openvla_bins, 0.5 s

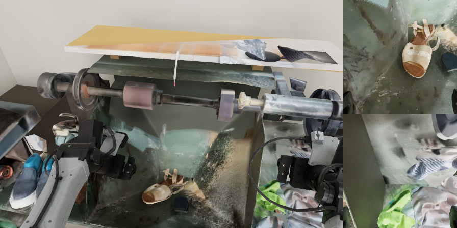R 337 135 579, 13 -7 99, 98 12 -12, 98. L -167 169 717, 26 31 92, 94 13 -31, 98. Camera 776, 1 -78 -62

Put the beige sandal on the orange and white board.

128 128 128 128 128 128 255 137 166 156 138 149 127 255
